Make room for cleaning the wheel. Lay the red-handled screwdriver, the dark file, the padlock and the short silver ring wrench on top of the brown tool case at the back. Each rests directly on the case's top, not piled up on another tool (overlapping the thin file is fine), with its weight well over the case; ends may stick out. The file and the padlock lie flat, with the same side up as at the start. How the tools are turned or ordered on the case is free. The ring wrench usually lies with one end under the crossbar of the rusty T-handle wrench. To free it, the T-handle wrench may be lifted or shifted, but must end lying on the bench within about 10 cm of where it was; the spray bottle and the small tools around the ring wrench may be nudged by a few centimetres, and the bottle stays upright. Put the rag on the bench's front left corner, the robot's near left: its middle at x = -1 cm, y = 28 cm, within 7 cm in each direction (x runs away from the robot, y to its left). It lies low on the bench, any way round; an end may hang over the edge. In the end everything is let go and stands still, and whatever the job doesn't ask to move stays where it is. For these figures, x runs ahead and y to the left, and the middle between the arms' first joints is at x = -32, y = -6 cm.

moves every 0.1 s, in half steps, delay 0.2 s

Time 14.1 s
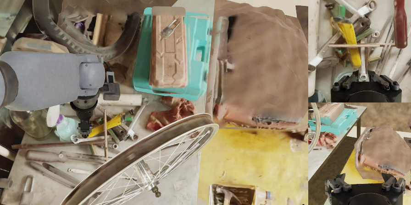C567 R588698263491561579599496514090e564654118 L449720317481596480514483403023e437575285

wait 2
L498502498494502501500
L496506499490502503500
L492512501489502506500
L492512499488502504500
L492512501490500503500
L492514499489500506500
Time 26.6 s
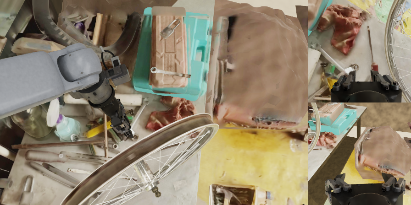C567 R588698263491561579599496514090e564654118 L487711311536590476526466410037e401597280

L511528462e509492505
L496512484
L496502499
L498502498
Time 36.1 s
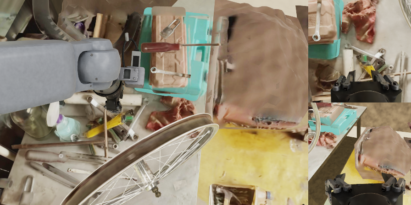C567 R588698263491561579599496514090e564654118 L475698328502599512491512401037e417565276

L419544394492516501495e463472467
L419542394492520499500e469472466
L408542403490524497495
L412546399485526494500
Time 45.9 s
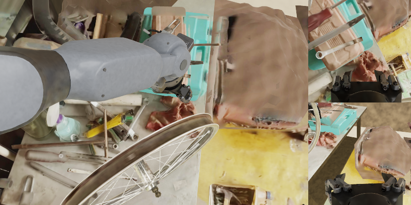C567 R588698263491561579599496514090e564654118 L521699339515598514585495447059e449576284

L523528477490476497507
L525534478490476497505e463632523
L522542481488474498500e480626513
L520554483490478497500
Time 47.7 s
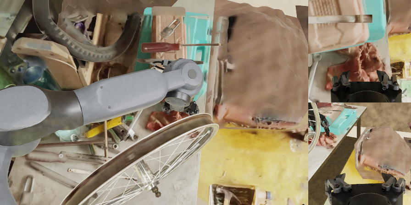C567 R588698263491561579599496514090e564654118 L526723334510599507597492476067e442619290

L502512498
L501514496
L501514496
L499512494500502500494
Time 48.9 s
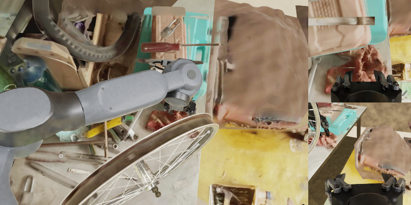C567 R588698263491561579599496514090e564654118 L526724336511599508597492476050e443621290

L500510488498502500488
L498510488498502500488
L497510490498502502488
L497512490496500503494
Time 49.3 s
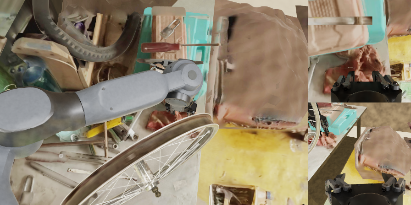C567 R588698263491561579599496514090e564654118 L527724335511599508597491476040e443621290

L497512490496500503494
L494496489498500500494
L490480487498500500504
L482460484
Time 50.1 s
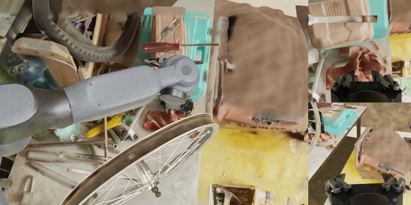C567 R588698263491561579599496514090e564654118 L522716333510599507597492477040e436617290

L460442473
L462450475
L465456479
L482474486
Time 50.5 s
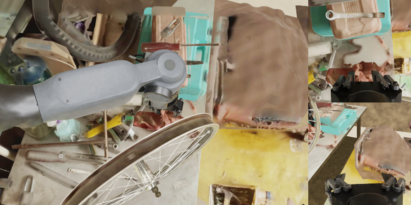C567 R588698263491561579599496514090e564654118 L512704328510599507597492477040e425612289

L499490492
L503502492
L501502494
L501502496
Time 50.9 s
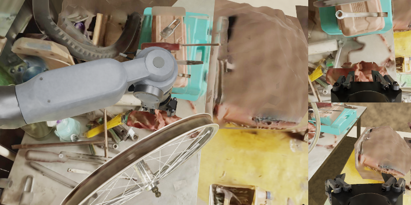C567 R588698263491561579599496514090e564654118 L510701326510599507597492477040e420610288

L501502496
L501502496
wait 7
L480484499502504498500
L460470499501506496500
L426464502501508492500
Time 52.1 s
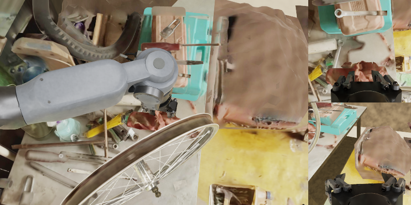C567 R588698263491561579599496514090e564654118 L509700325511599506596491475040e416610287

L407468497500512488500
L406480489496510488500
L423486480495506491500e440386460
L434492477495504495500
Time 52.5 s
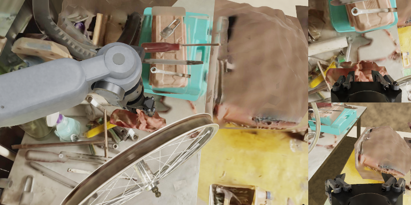C567 R588698263491561579599496514090e564654118 L493695324519598504594483469040e402603281

L427494480496502499500
L434500473492502499500e516366466
L433500471492502501500e530378468
L427502466492500503500
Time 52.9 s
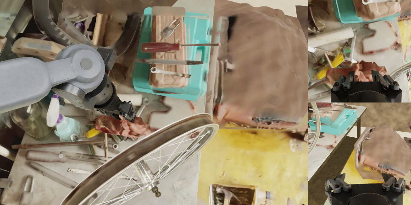C567 R588698263491561579599496514090e564654118 L484694319525597499592476468040e397583274

L425504456490500501500
L421506442488502502500e544410466
L412506435486504504500e546418466
L399514425489512508500
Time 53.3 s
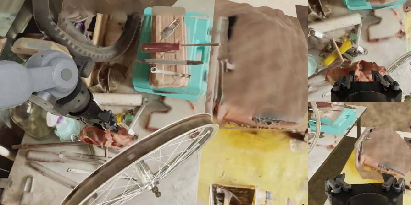C567 R588698263491561579599496514090e564654118 L471694309527596491590471469040e402562267

L394518420491518507500
L407524426499528508500e484480472
L416526443507536509500e489482475
L434526457511540509500
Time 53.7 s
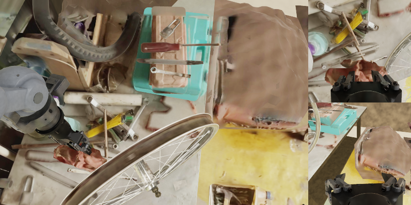C567 R588698263491561579599496514090e564654118 L451698295520597484587475457040e404553261

L443528469515540506500
L453530478519540504500e505488491
L455532480518538502500e514486496
L444542475518540502500
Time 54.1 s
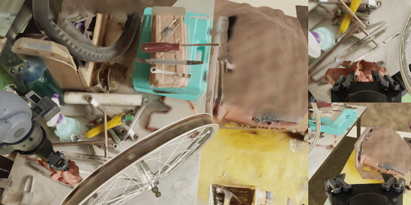C567 R588698263491561579599496514090e564654118 L440704289512599491570485431039e401552258

L440552476518538500500
L443564463510522501500
L447572455502508500500
L462562457e463548513
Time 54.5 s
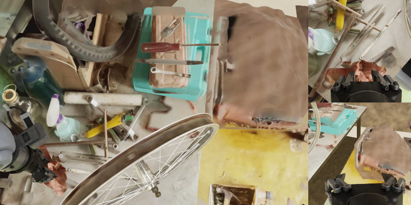C567 R588698263491561579599496514090e564654118 L429714286510599501550496414039e398554258

L469546468e469538506
L484522488500498502526
L491510493500498500526
L496502499500500500519
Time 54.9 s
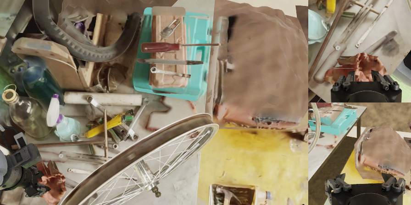C567 R588698263491561579599496514090e564654118 L424722280511599501549495413042e394561260

L496500499498500500506
hold
L496500503
hold
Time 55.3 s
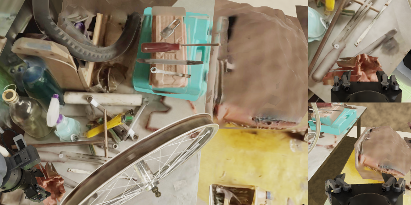C567 R588698263491561579599496514090e564654118 L424723279511599500550495413063e393561260

hold
hold
hold
hold
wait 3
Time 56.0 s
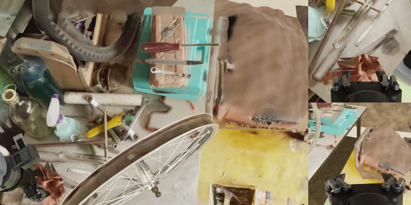C567 R588698263491561579599496514090e564654118 L423723279511599500550495413063e393561260

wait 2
L502484500
L502468500
L511446505
L515434506500500502500
L524428511501502504500
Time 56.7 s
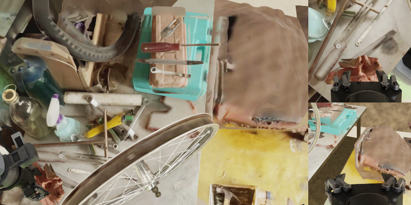C567 R588698263491561579599496514090e564654118 L424718279510599500550494414063e395556257

L528428512e512452456
L528438512500502502500e509462462
L526448513
L517472506
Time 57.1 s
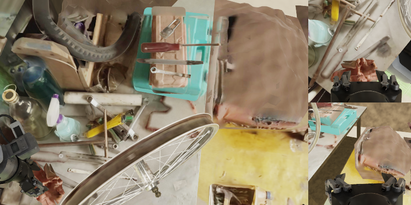C567 R588698263491561579599496514090e564654118 L428704281508600499550495413063e398548250

L508490503
hold
hold
hold
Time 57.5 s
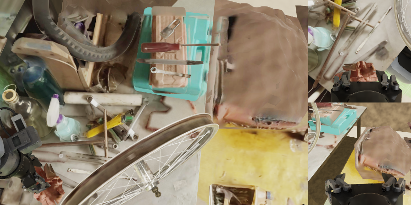C567 R588698263491561579599496514090e564654118 L430701282508600499549495413063e399545248

hold
hold
hold
hold
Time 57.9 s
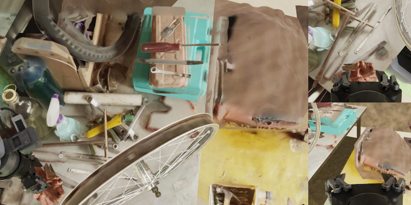C567 R588698263491561579599496514090e564654118 L430701282508600499549495413063e399545247

hold
hold
hold
hold
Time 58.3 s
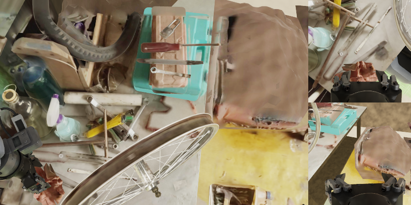C567 R588698263491561579599496514090e564654118 L430701282508600499549495413063e399545247

hold
hold
hold
hold
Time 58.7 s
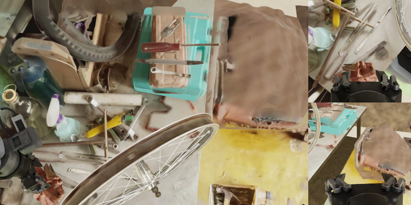C567 R588698263491561579599496514090e564654118 L430701282508600499549495413063e399545247

done
